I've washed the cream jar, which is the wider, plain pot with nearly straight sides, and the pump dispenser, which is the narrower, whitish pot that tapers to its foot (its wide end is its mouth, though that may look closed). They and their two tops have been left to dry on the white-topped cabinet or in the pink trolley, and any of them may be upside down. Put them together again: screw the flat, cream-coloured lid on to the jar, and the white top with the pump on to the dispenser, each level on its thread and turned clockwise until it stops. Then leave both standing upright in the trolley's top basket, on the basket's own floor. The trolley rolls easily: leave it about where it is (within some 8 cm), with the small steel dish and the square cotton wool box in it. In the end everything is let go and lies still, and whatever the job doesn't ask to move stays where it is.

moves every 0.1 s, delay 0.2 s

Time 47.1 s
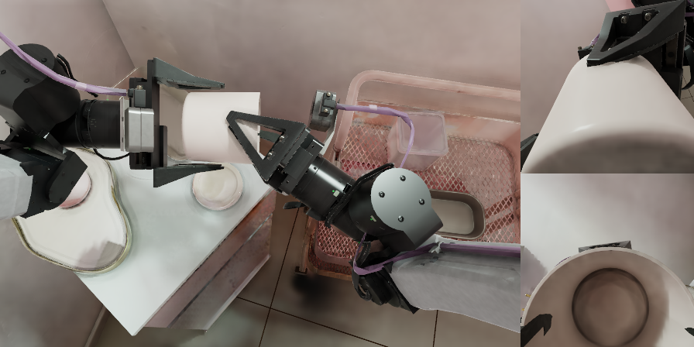C567 R487593310418479554500593536078 L487591311600502499498545411089

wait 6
L500499499500500499500
L500499497500500498500
L500499497500500498473
L499501497499500498473
R499502499 L499502499499500499485
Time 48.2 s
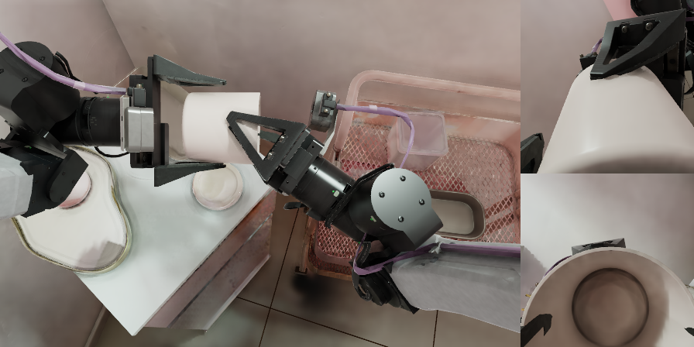C567 R488593310419479555500593536078 L487590310600501497497547412078

R499502499 L499503499498500499485
R499502500499499499514 L499503499498500499485
R499502500499499499513 L499503499
R499502500499499499510 L499503500
R499503500 L499506500
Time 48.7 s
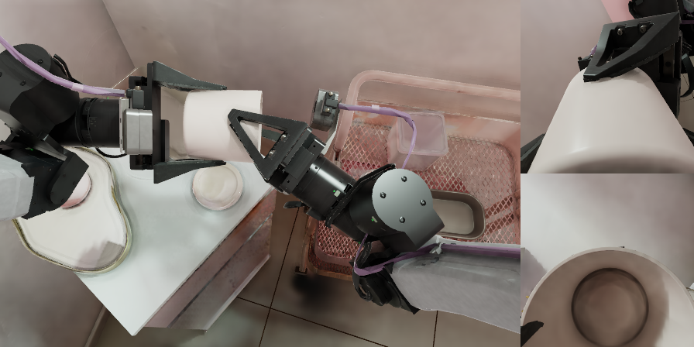C567 R488593310419479555501593537089 L487589309600499498498548412078

R504502500 L497508500
R510502501 L494507500
R522502500 L485505500
R533502500 L476503502
R525502499 L480501501477501502490
